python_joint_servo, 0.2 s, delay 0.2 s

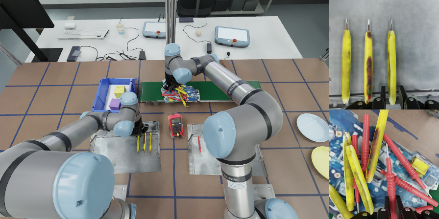R joints 110 -49 67 -109 -90 164, 667 5 97, 0 0 -100, -58 82 0, 12. L joints -94 -102 -125 -53 90 175, 396 204 25, -17 0 -99, -2 100 0, 22. Camera 48 39 930, 50 1 -87, -1 -100 -1
right.servo_j([1.912, -0.847, 1.176, -1.898, -1.579, 2.870])
right.gripper.move(0.012)
left.servo_j([-1.641, -1.775, -2.189, -0.923, 1.568, 3.053])
left.gripper.move(0.022)

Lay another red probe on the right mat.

right.servo_j([1.911, -0.881, 1.122, -1.807, -1.579, 2.870])
right.gripper.move(0.000)
left.servo_j([-1.647, -1.495, -2.149, -1.092, 1.578, 3.055])
